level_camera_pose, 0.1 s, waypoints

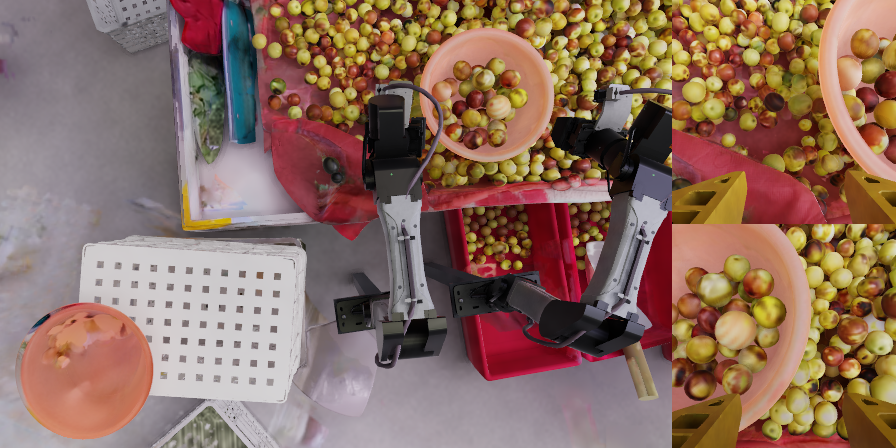R 478 971 198, -14 83 54, 98 19 -3, 50. L 145 983 203, 24 82 52, 97 -23 -7, 49. Camera 1312, 2 100 1, 100 -2 0
R620743300486583554598519497050 L536746301524582552597477493049

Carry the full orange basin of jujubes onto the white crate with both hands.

R620749304481583553597524498050 L544748308518584552597477502051
